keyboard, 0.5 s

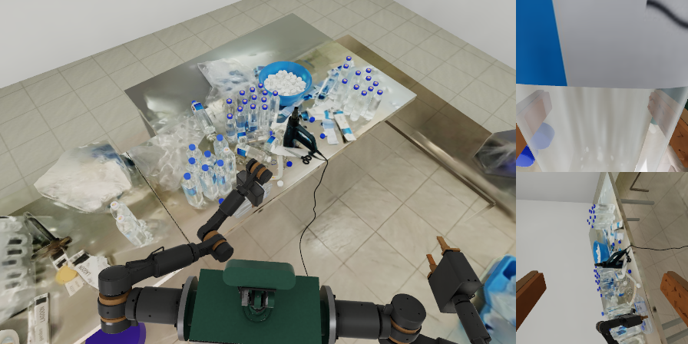R 512 835 276, 6 34 94, 0 94 -34, 72. L -30 1238 636, -5 100 -4, 64 1 -77, 59. Camera 1275, 1 84 54, 100 -1 0

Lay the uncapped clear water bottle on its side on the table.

L> r17 e1 j1 z13
